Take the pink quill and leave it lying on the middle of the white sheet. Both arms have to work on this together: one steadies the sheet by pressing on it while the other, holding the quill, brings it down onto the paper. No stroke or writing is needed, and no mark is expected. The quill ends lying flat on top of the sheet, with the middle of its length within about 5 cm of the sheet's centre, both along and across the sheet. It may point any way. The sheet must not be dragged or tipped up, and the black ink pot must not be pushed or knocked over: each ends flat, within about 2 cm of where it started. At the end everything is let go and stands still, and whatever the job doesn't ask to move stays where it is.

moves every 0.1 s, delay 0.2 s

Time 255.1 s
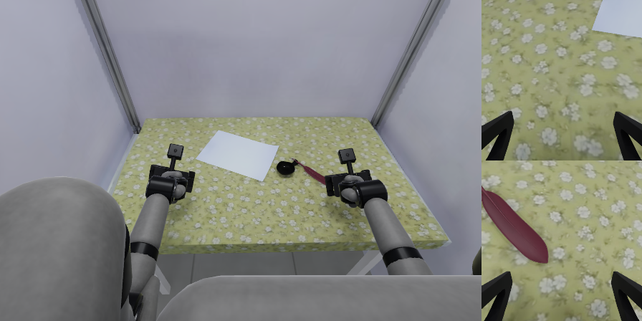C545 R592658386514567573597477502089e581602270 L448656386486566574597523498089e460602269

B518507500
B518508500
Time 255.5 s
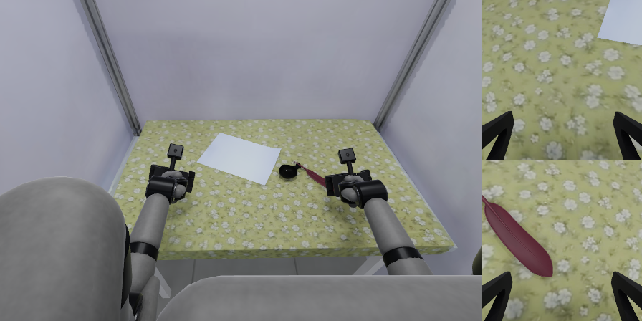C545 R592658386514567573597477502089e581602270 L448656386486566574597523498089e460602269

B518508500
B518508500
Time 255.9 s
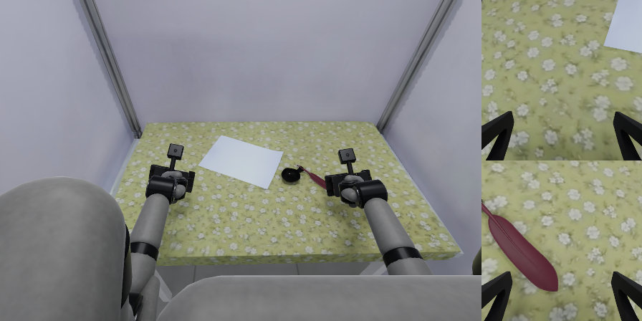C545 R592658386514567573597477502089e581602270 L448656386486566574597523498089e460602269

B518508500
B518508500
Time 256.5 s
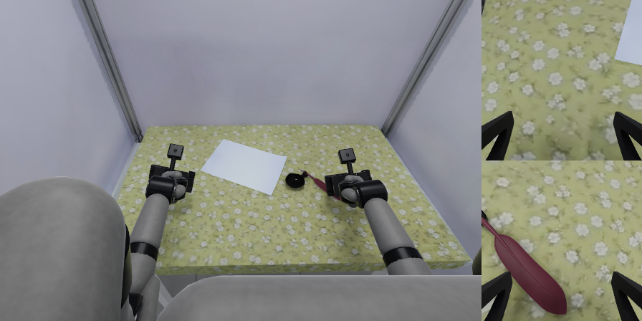C545 R592658386514567573597477502089e581602270 L448656386486566574597523498089e460602269

B518507500
B518508500
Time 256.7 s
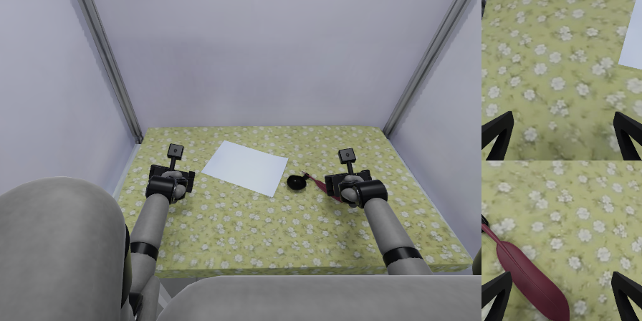C545 R592658386514567573597477502089e581602270 L448656386486566574597523498089e460602269

B518508500
B518508500
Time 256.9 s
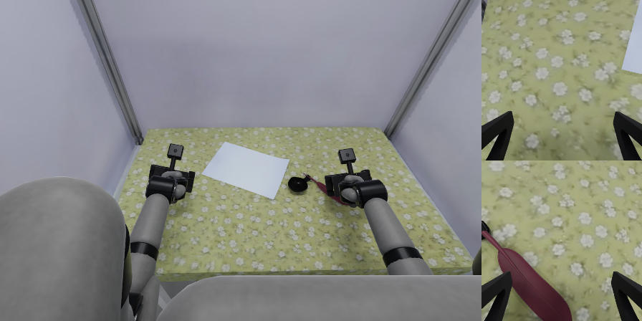C545 R592658386514567573597477502089e581602270 L448656386486566574597523498089e460602269

B518508500
B518508500
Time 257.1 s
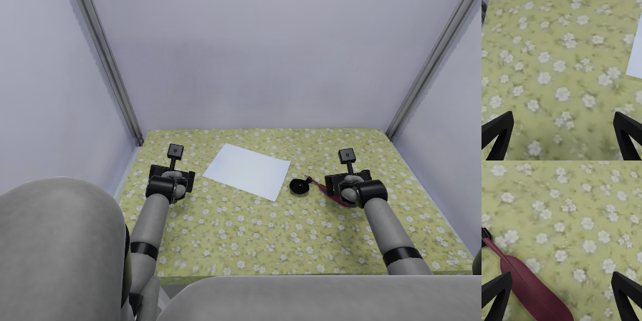C545 R592658386514567573597477502089e581602270 L448656386486566574597523498089e460602269

B518508500
B519508500
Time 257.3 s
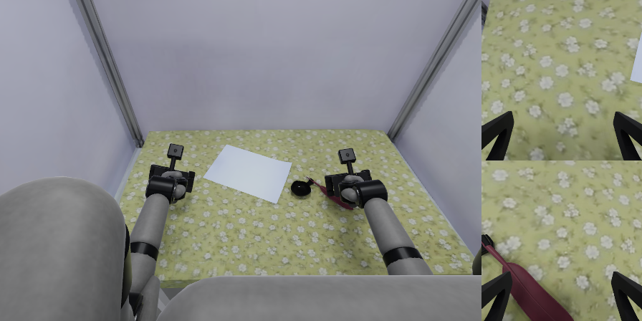C545 R592658386514567573597477502089e581602270 L448656386486566574597523498089e460602269

B519508500
B518508500
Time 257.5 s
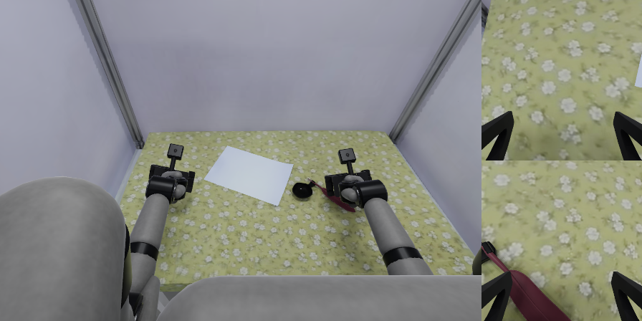C545 R592658386514567573597477502089e581602270 L448656386486566574597523498089e460602269

B518508500
B518508500
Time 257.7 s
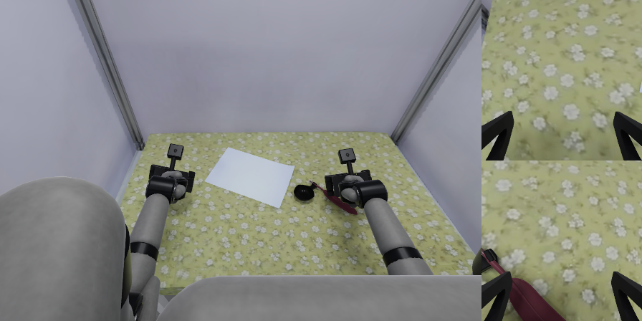C545 R592658386514567573597477502089e581602270 L448656386486566574597523498089e460602269

B518507500
B518507500
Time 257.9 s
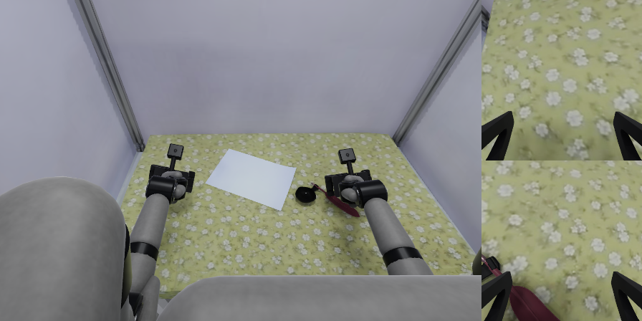C545 R592658386514567573597477502089e581602270 L448656386486566574597523498089e460602269

B518507500
B518508500
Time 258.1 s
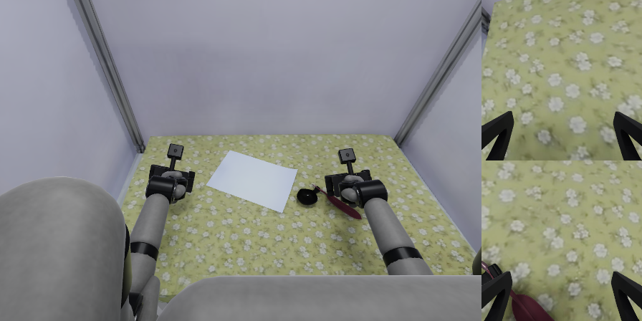C545 R592658386514567573597477502089e581602270 L448656386486566574597523498089e460602269

B518508500
B518508500
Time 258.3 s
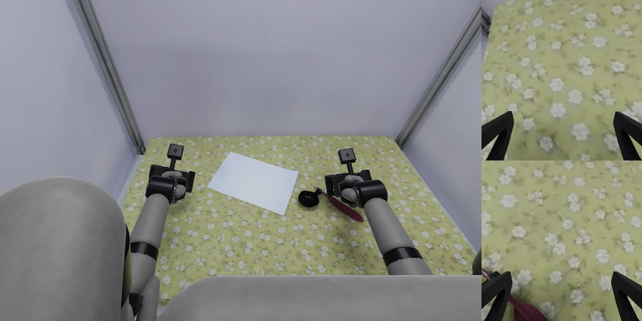C545 R593658386514567573597477502089e581602270 L448656386486566574597523498089e460602269

B518508500
B518508500
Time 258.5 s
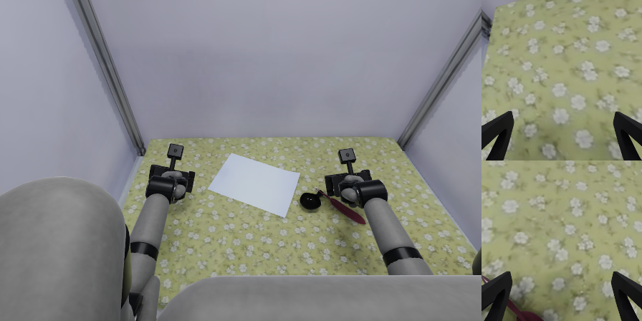C545 R593658386514567573597477502089e581602270 L448656386486566574597523498089e460602269

B518508500
B518508500
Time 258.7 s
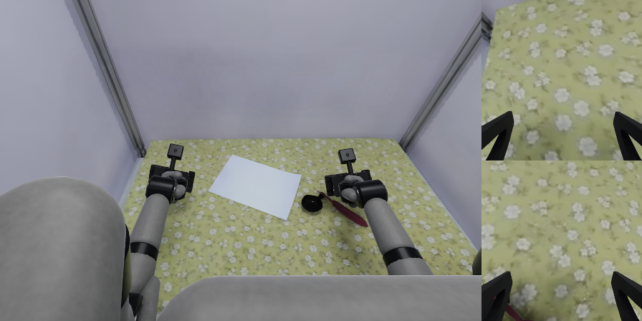C545 R593658386514567573597477502089e581602270 L448656386486566574597523498089e460602269

B518508500
B518508500
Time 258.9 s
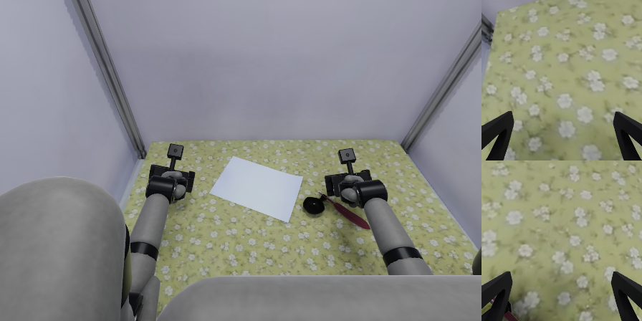C545 R593658386514567573597477502089e581602270 L448656386486566574597523498089e460602269

B518508500
B519508500
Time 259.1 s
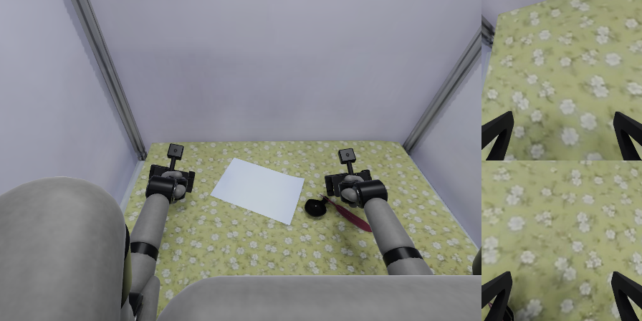C545 R593658386514567573597477502089e581602270 L448656386486566574597523498089e460602269

B519507500
B519507500
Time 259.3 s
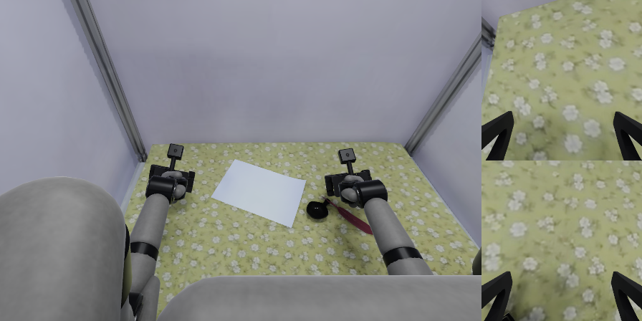C545 R593658386514567573597477502089e581602270 L448656386486566574597523498089e460602269

B518508500
B518508500
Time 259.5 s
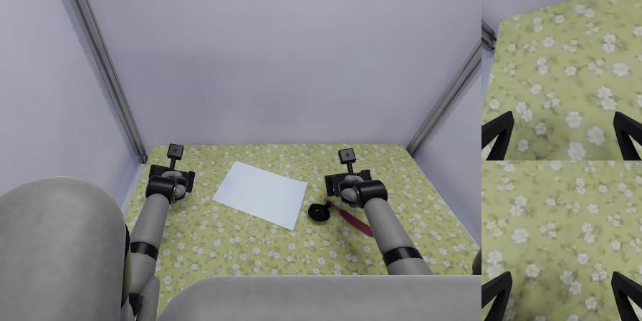C545 R593658386514567573597477502089e581602270 L448656386486566574597523498089e460602269

B518508500
B513506500
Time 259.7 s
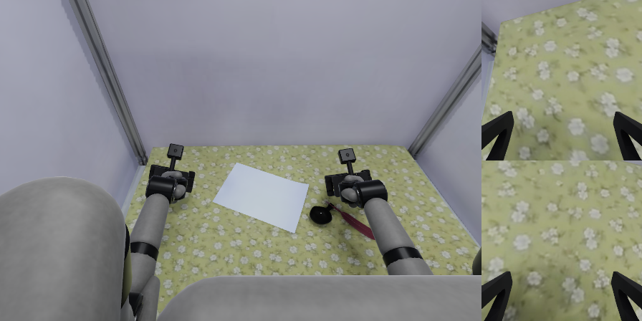C545 R593658386514567573597477502089e581602270 L448656386486566574597523498089e460602269

B509504500
hold
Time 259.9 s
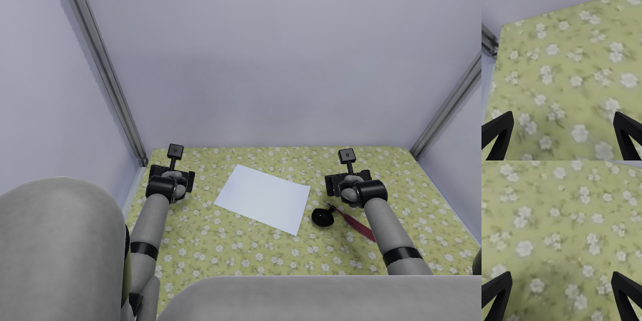C545 R593658386514567573597477502089e582602270 L448656386486566574597523498089e460602269

hold
hold
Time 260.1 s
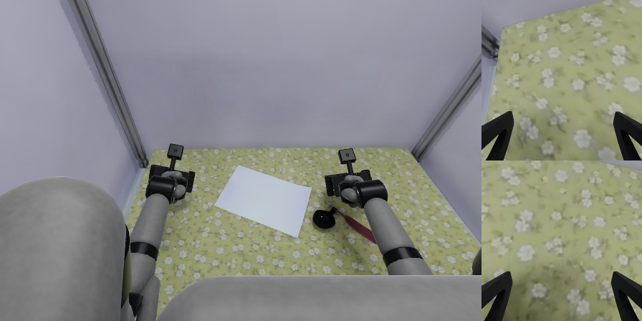C545 R593658386514567573597477502089e581602270 L448656386486566574597523498089e460602269

hold
hold
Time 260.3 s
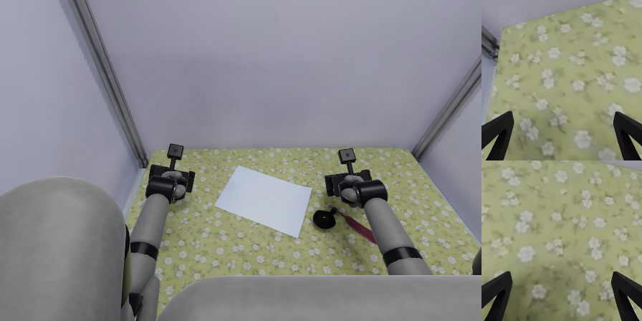C545 R593658386514567573597477502089e581602270 L448656386486566574597523498089e460602269

R499501496499497501460 L508501500499503500460
R498503493498494501460 L516502500497507499460
R497503488497490502460 L530504499495513498460
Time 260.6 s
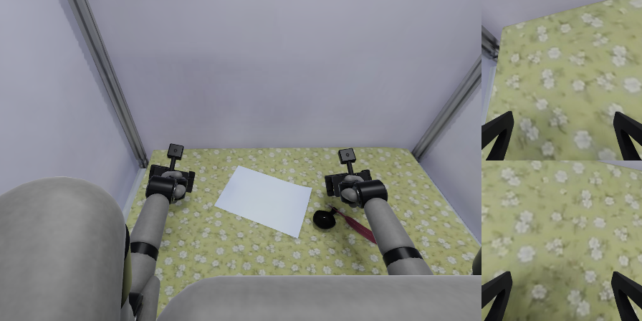C545 R593657386513568573597477504075e582602270 L449656386487566574597523498074e460602269

R495507483495487504470 L534503499494515498460
R497510479494485504486 L536500501495517498463
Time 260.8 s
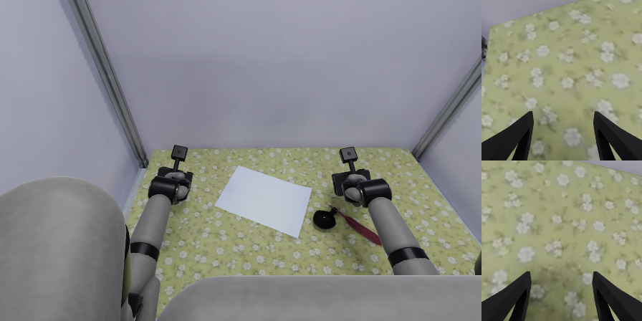C545 R592656385508568573597478510039e585601268 L455658385494569572597520488038e459601270

R498510478495484503500 L537501501495517498480
R496508479495484503500 L536503499494517499500
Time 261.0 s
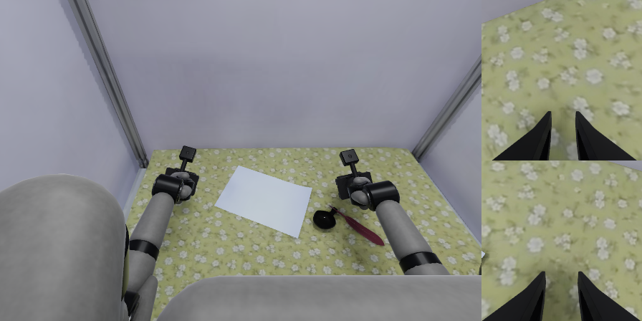C545 R592658382498571570596481521024e590600266 L463659386504572569596517476001e458600271

R495508479495485504500 L536505498493517499500
R495506480495484504500 L535505498493517499500
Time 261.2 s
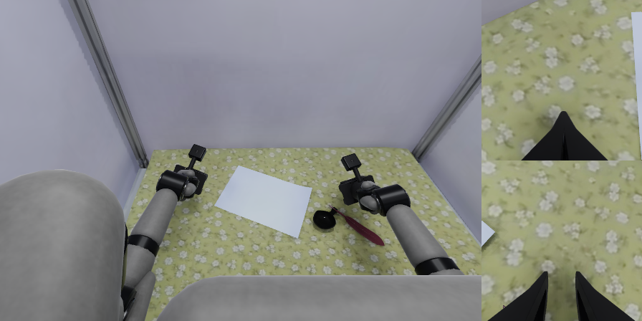C545 R592660377489574567593484532024e595598263 L471659386514574566592515464000e456598273

R496507480495484504500 L535504500494517499500
R496507480495485504500 L535504500494517499500
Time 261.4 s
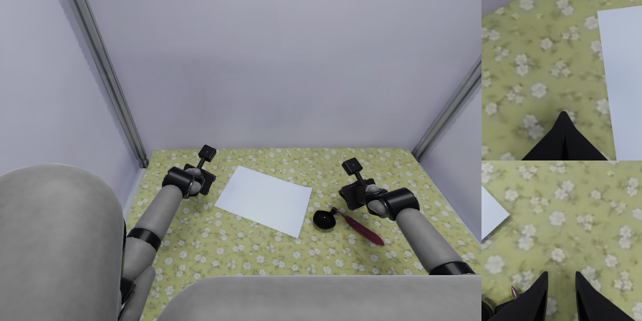C545 R591661374480576562589488543024e599596261 L479660385522577560587511453000e456596276

R496507480495485504500 L536506500494517498500
R496507481495486503500 L532508501495515498500
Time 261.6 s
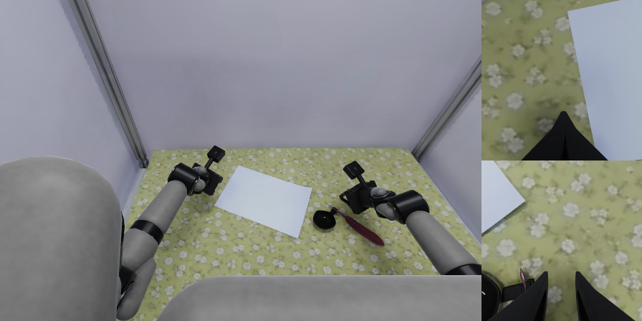C545 R590661371472577558584491553024e603594260 L485662385529580552581508442000e456593280

R498507483496488503500 L528510502496513498500
R497505487497491503500 L517512501496510499500
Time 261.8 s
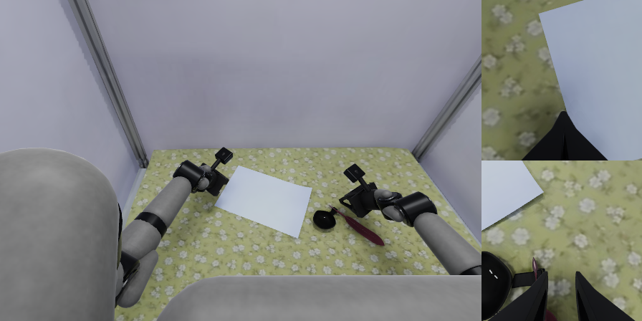C545 R589662367465578552579495561024e606592260 L491664385536581546575504433000e457591284

R498504490497494502500 L510512500497508499500
R497503494498497501500 L505506501499505499500
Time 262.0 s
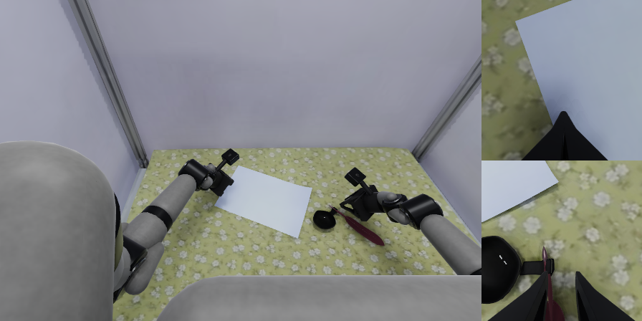C545 R589663365461578549575497566024e607590259 L494666385539582542571502429000e459590286

R498501498 L503501501
L502499501
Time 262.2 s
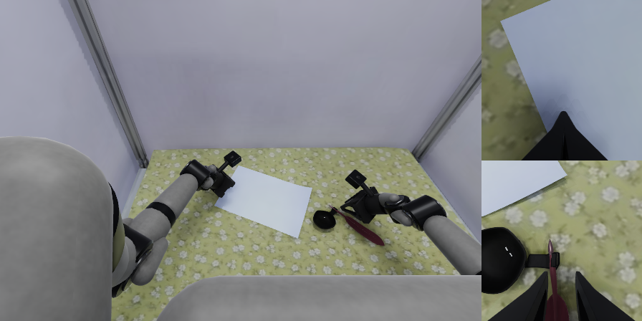C545 R589664363459579545573499568024e608590259 L496669385542583538567500426000e460588289

hold
hold
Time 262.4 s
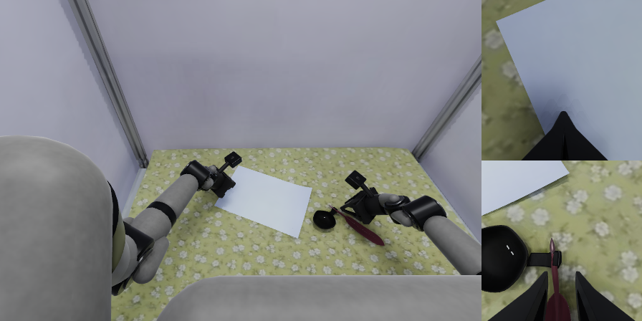C545 R589664363459579545573499568024e608590259 L496669385542582538567500426000e461588289

R498500499
hold
hold
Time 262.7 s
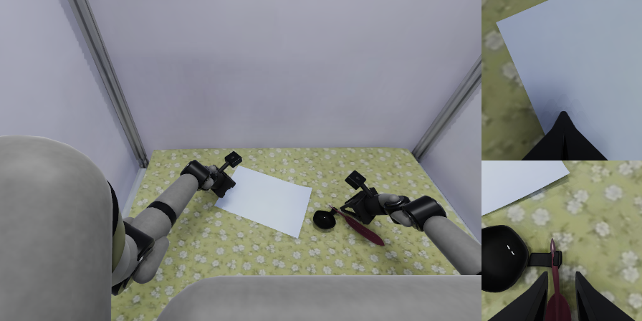C545 R589664363459579545573499568024e608590259 L496669385542582538567500425000e461588289

R499503498500497501500 L500503500500500500507
R499506495500495500500 L500507500
R501509493500495499500 L500509500
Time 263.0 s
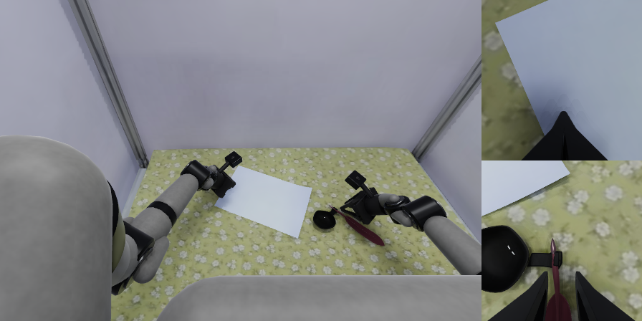C545 R588664363457578545572499570024e608589259 L496669385542582538566500425000e461588289

R501507495500494499500 L499508501
R503509496500495499500 L500505502
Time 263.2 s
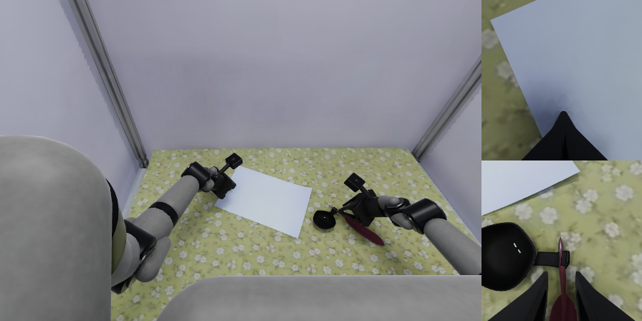C545 R587666362455578543569500572024e609589259 L496672384542583537566500425000e462588290

R502510496500496499500 L500504502
R502506500 L500503501
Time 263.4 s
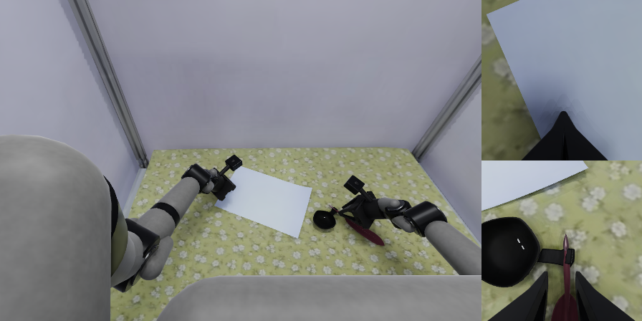C545 R587669359453579541566501575024e609589259 L496673384542583537566500425000e463588290

R500506502 L499504500
R500506502 L499503499
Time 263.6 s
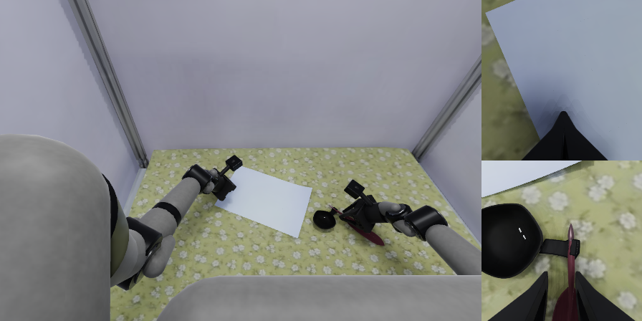C545 R588670359453579540565500576024e608589259 L497673385542582538566500425000e464588291

R500505502 L498502499
R500501502500500499495 L498501499
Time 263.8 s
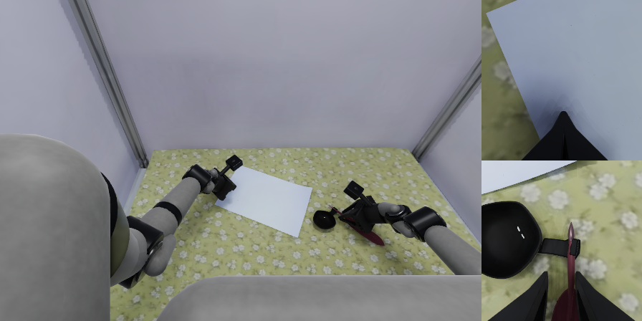C545 R588671359453579540565500576024e608590260 L497673386542582538566501425000e464588291

R500499502500500499495 L498501499
R500499502500500499495 L498501500
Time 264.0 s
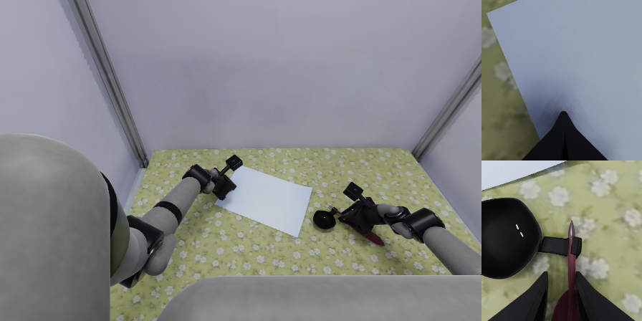C545 R588672359453579540565501576023e607590260 L497673386542582538566501425000e464588291

R501500502500500499495
R500499502500500499495 L498501500
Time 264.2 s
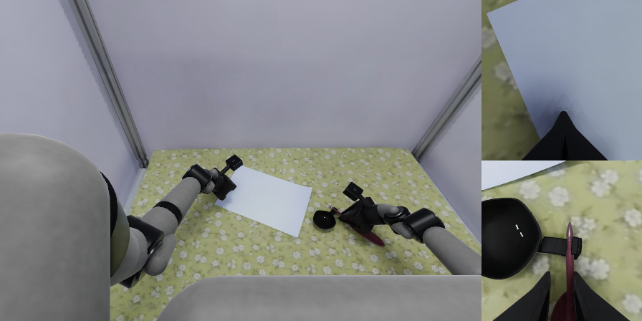C545 R588672359453579540565501576019e607590260 L497673386542582538566501425000e464588291

R500499502500500499495 L499502499
R500500501500500500495
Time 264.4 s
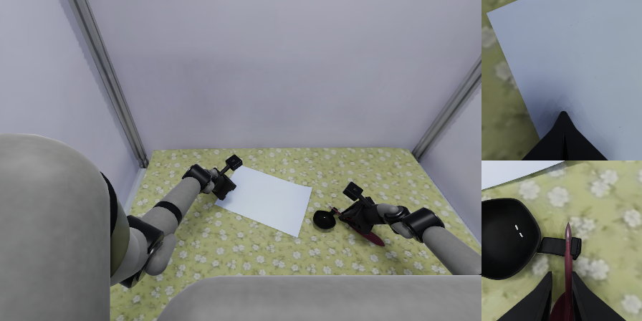C545 R588672359453579540565500576015e607590260 L496673386542582538566501425000e464588291

R500500501501500500495
R500500500501500500495
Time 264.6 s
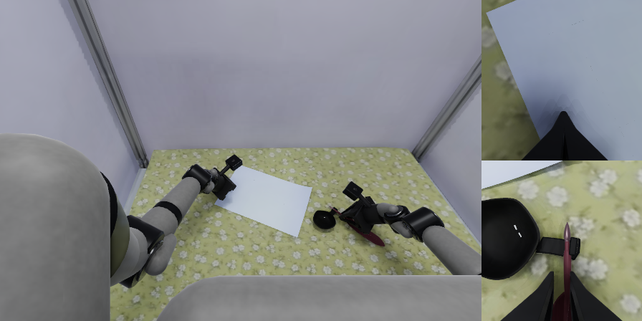C545 R588672359453579540565500576011e607590260 L496673386542582538566501425000e464588291

R501500500500500500495
R501501499500500500495
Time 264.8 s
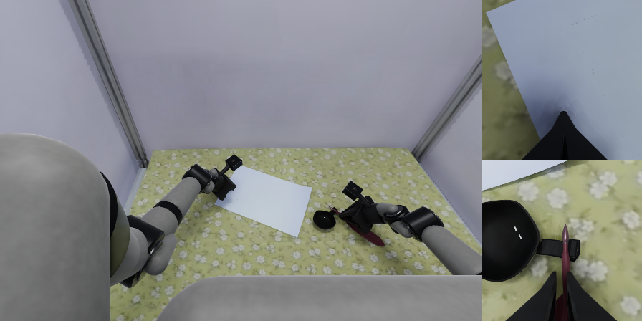C545 R588672359453579540565500576006e607590260 L496673386542582538566501425000e464588291

hold
hold
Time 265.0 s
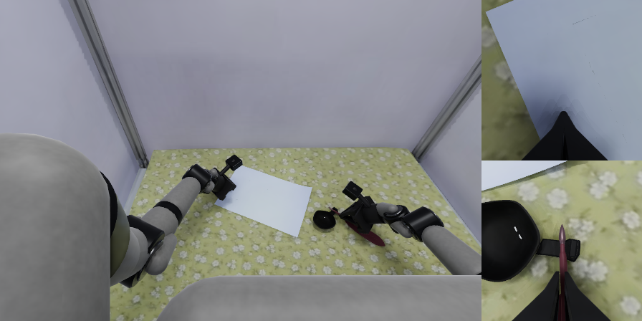C545 R588672359453579540565500576004e607590260 L496673386542582538566501425000e464588291

hold
R500492500500500500507
R500485500
R501483501
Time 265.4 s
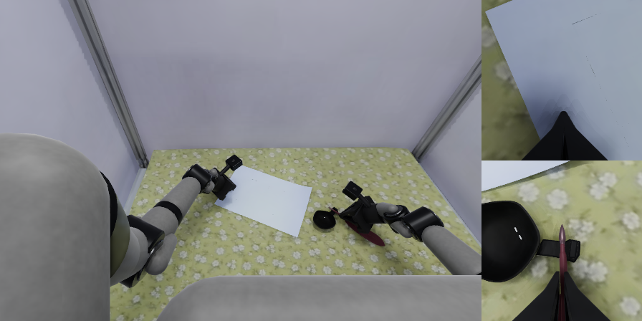C545 R588671360453579540565500576004e608590260 L496673386542582538566501425000e464588291

R503489499
R501494495
